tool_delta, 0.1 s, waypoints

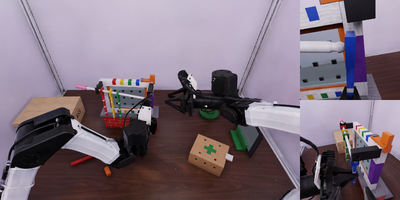R 67 393 481, -92 19 33, 34 0 94, 34. L -26 487 518, 9 -2 100, 98 15 -9, 6. Camera 663, -1 64 77, 100 1 0

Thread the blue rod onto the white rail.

R500500500500499500499 L498495499503500500494
